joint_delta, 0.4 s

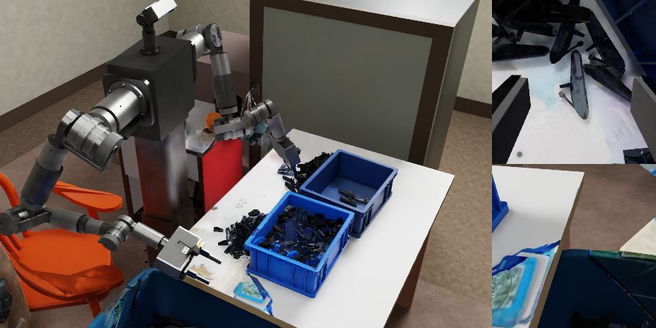R joints 62 -73 -76 -120 27 24 -7, 380 -422 154, 94 -1 -33, -1 -100 0, 80. L joints -108 -107 143 -104 17 125 -87, 457 183 141, 28 16 -95, 67 -74 7, 43. Camera 874 -1473 1332, -28 78 -56, 94 34 0

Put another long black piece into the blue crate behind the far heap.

R502500502497501505500500 L548528543542493426403501
